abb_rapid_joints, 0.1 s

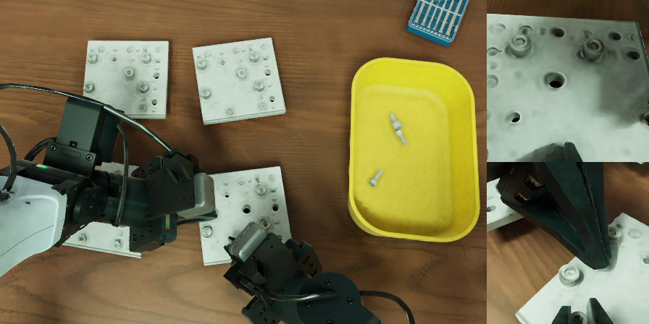R joints 47 87 12 49 -3 0, 236 0 69, 56 67 -49, 76 -65 -2, 8. L joints -16 104 47 -14 51 60, 282 40 48, -1 -79 -61, -99 -7 10, 0. Camera 142 4 712, 30 -2 -95, 0 -100 2
T_ROB_R: MoveAbsJ [47.1,86.9,11.9,48.5,-3.1,-0.3], vmax, fine, tool0;
T_ROB_R: g_MoveTo 7.6;
T_ROB_L: MoveAbsJ [-16.5,104.3,47.3,-13.7,51.5,59.7], vmax, fine, tool0;
T_ROB_L: g_MoveTo 0.0;

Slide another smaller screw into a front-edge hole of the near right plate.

T_ROB_R: MoveAbsJ [47.3,88.6,11.9,48.9,-2.9,-0.3], vmax, fine, tool0;
T_ROB_R: g_MoveTo 1.2;
T_ROB_L: MoveAbsJ [-16.3,105.6,47.0,-13.8,49.4,59.5], vmax, fine, tool0;
